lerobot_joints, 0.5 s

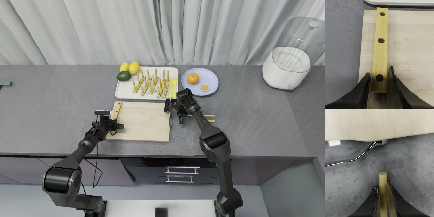R joints 23 126 -115 -3 74 -57, 446 -119 14, 18 -2 -98, 97 -14 18, 8. L joints -6 86 -45 -23 4 20, 396 244 34, 73 -8 -68, -11 -99 0, 18. Camera -137 -38 942, 56 2 -83, 0 -100 -3
{"right_j1.pos": 22.6, "right_j2.pos": 125.6, "right_j3.pos": -114.5, "right_j4.pos": -3.4, "right_j5.pos": 74.0, "right_j6.pos": -57.2, "right_grip.pos": 8, "left_j1.pos": -6.4, "left_j2.pos": 85.6, "left_j3.pos": -44.7, "left_j4.pos": -23.1, "left_j5.pos": 3.8, "left_j6.pos": 20.2, "left_grip.pos": 18}

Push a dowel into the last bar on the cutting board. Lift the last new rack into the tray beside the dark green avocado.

{"right_j1.pos": 27.5, "right_j2.pos": 107.7, "right_j3.pos": -96.0, "right_j4.pos": -8.2, "right_j5.pos": 46.8, "right_j6.pos": -34.1, "right_grip.pos": 0, "left_j1.pos": -6.7, "left_j2.pos": 82.1, "left_j3.pos": -44.1, "left_j4.pos": -20.2, "left_j5.pos": 5.3, "left_j6.pos": 17.8, "left_grip.pos": 0}
